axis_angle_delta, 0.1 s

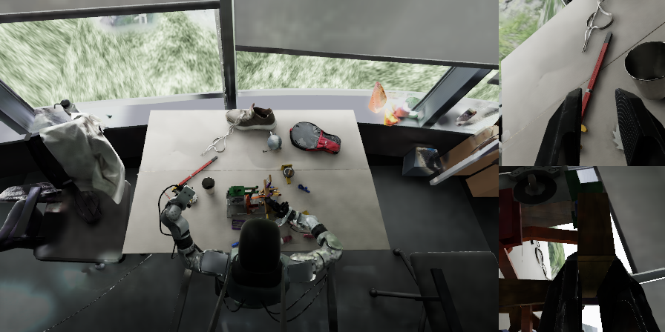R 280 -32 122, 38 91 18, 3 -21 98, 11. L 303 300 153, 89 -14 -43, -36 -81 -47, 24. Camera -92 37 1154, 46 1 -89, 7 -100 2

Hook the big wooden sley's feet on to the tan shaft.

right position: -0.1 0.2 -0.1; rotation: -0.99 0.08 0.07 0.8; gripper: 0.0
left position: 0.0 0.0 0.0; rotation: 0.96 -0.22 -0.19 0.1; gripper: 2.4
